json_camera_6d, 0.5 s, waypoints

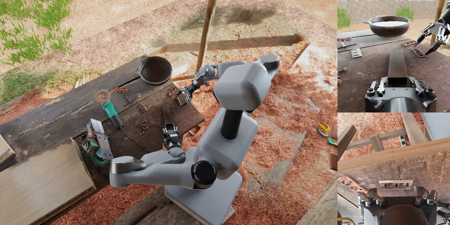R 71 -79 1459, -61 59 53, 36 80 -47, 87. L 0 75 1371, -15 -57 81, 99 -13 9, 46. Camera 1228, 1 -51 -86
{"right": {"position": [0.071, -0.079, 1.459], "rotation": [0.707, 0.094, 0.701, 0.362, 0.804, -0.473], "gripper": 0.087}, "left": {"position": [0.000, 0.075, 1.371], "rotation": [-0.055, -0.811, -0.582, 0.988, -0.129, 0.086], "gripper": 0.046}}

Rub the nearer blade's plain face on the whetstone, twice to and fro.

{"right": {"position": [0.069, -0.074, 1.465], "rotation": [0.708, 0.095, 0.700, 0.362, 0.802, -0.475], "gripper": 0.088}, "left": {"position": [0.000, 0.075, 1.370], "rotation": [-0.055, -0.811, -0.582, 0.988, -0.129, 0.086], "gripper": 0.001}}
